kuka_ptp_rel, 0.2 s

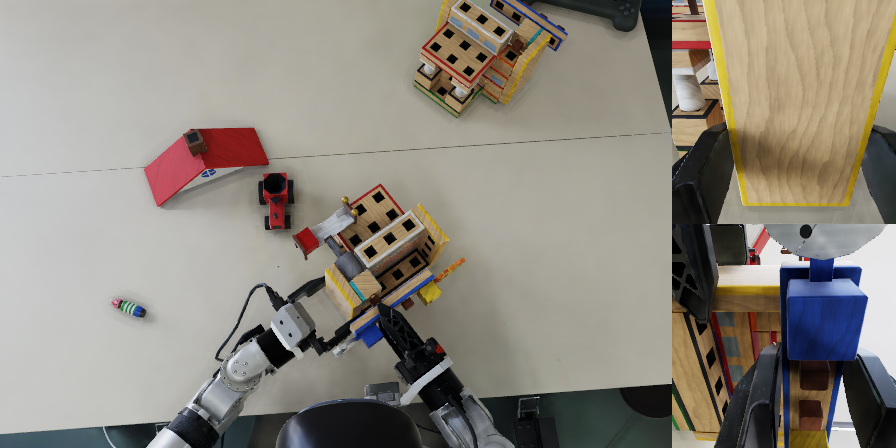R joints 30 -21 12 -43 -76 -14 3, 212 -61 126, 85 52 -2, 2 0 100, 31. L joints -9 36 -41 -5 -27 -16 -17, 250 -14 61, 53 -85 -1, -85 -53 -1, 63. Camera 69 12 950, 31 -2 -95, -8 -100 0

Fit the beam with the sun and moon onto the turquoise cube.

R: PTP_REL {A1 -0.49, A2 -0.67, A3 -0.87, A4 -0.84, A5 1.43, A6 0.13, A7 1.37}
R: GRIP(17.4)
L: GRIP(49.1)
